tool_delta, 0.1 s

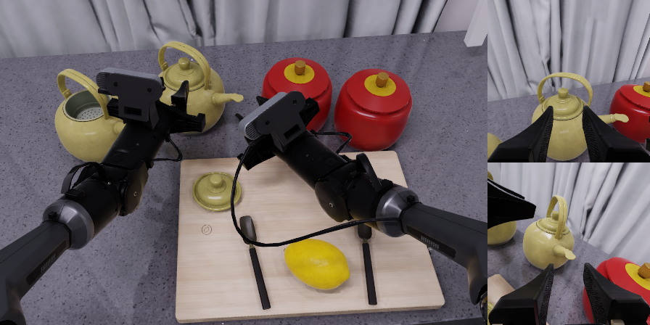R 14 527 492, -55 23 80, 76 -26 59, 38. L -111 493 515, 24 14 96, 97 -1 -24, 35. Camera 641, 0 80 60, 100 0 0

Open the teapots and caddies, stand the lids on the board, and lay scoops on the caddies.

R500500500500500500501 L507497507500501500499
